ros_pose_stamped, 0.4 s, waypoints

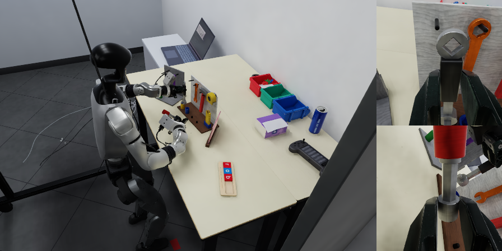R 274 35 76, 22 96 -16, 61 -1 79, 19. L 371 177 134, 97 9 -21, 11 -99 8, 18. Camera -80 -961 913, 30 71 -64, 92 -39 0
right_pose: {position: {x: 0.2741, y: 0.0354, z: 0.0760}, orientation: {x: -0.322, y: -0.692, z: -0.632, w: 0.133}}
right_gripper: {position: 0.0186}
left_pose: {position: {x: 0.3712, y: 0.1769, z: 0.1340}, orientation: {x: -0.776, y: -0.065, z: -0.628, w: 0.004}}
left_gripper: {position: 0.0178}

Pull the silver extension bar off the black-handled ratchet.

right_pose: {position: {x: 0.3105, y: 0.0400, z: 0.0771}, orientation: {x: -0.500, y: -0.578, z: -0.629, w: 0.143}}
right_gripper: {position: 0.0000}
left_pose: {position: {x: 0.3793, y: 0.1890, z: 0.1347}, orientation: {x: -0.765, y: -0.050, z: -0.641, w: 0.039}}
left_gripper: {position: 0.0000}
